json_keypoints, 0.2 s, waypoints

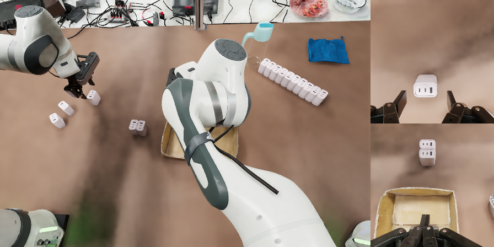R 358 57 135, 5 34 -94, 99 -14 0, 0. L 516 451 85, -1 1 -100, -97 23 1, 66. Camera 7 0 782, 46 7 -89, 4 -100 -5
{"right": {"points": [352.2, 17.0, 248.0, 348.1, 58.8, 135.1, 367.9, 56.1, 135.2]}, "left": {"points": [516.9, 450.0, 205.2, 474.1, 460.4, 85.6, 557.8, 440.8, 84.8]}}

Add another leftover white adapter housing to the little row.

{"right": {"points": [351.7, 17.3, 248.0, 347.9, 59.0, 135.1, 367.7, 56.3, 135.2]}, "left": {"points": [518.0, 448.4, 169.5, 476.4, 458.3, 49.4, 560.0, 439.2, 49.5]}}
